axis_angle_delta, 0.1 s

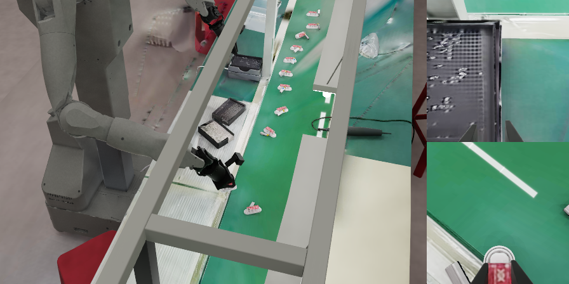R 665 -385 58, 46 35 -82, 60 -80 0, 15. L 515 334 145, 57 -1 -82, -2 -100 0, 19. Base. Head 0 58. Camera 924 -1666 1517, -18 70 -69, 97 25 0

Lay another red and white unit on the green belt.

right position: 2.0 1.2 -0.2; rotation: -0.14 0.22 -0.97 1.7; gripper: 0.0
left position: 0.0 0.0 0.0; rotation: 0.65 0.76 0.07 0.1; gripper: 2.0
base: 0.0 0.0 0.0
